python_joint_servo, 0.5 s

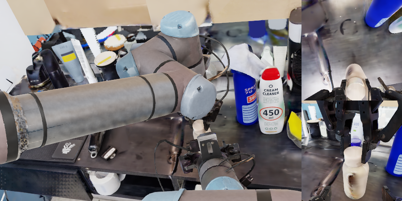R joints 116 -44 107 -212 -78 -186, 598 199 77, 66 55 -51, 64 -77 0, 87. L joints 70 -68 94 -116 -90 154, 622 223 139, -1 -1 -100, 13 -99 1, 35. Camera 87 -176 844, 53 54 -66, 54 -81 -23
right.servo_j([2.029, -0.766, 1.860, -3.701, -1.368, -3.248])
right.gripper.move(0.087)
left.servo_j([1.230, -1.187, 1.634, -2.023, -1.578, 2.682])
left.gripper.move(0.035)

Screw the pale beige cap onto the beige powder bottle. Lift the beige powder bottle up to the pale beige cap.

right.servo_j([2.025, -0.784, 1.883, -3.710, -1.364, -3.251])
left.gripper.move(0.000)
